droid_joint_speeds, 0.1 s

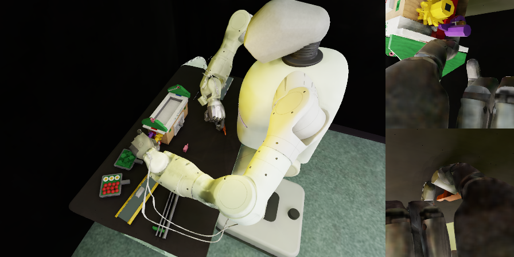R joints 99 -24 -48 96 -142 -32 27, 270 -50 25, -4 3 -100, 39 -92 -5, 13, tips -28 -86 195, -26 -104 195, -15 -76 100, 4 -80 92, 22 -87 79. L joints 48 -63 27 84 -96 -17 13, 529 237 147, 32 -63 -70, 92 3 39, 22, tips -32 89 193, -31 117 192, -12 79 98, 5 80 91, 24 86 80. Camera 148 690 863, 22 -61 -76, -94 -34 0

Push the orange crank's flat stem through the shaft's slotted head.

[0.01, 0.02, -0.03, -0.03, 0.07, -0.08, 0.03, 1.00, 0.000, 0.000, 0.000, 0.000, 0.000, 0.000, 0.000, 0.000, 0.000, 0.000, 0.000, 0.000, 0.000, 0.000, 0.000, 0.00, 0.00, 0.00, 0.00, 0.00, 0.00, 0.00, 0.75, 0.000, 0.000, 0.000, 0.000, 0.000, 0.000, 0.000, 0.000, 0.000, 0.000, 0.000, 0.000, 0.000, 0.000, 0.000]
